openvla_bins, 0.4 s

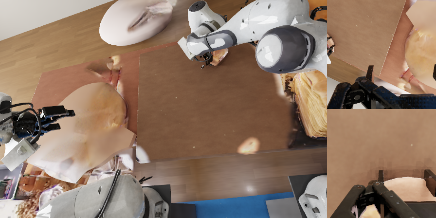R 229 -274 1046, 28 39 88, -42 -77 48, 62. L -323 36 628, 47 -4 88, -75 51 42, 87. Camera 856, -30 -44 -85

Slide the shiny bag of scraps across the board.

162 108 126 128 128 128 180 106 162 146 119 147 102 253
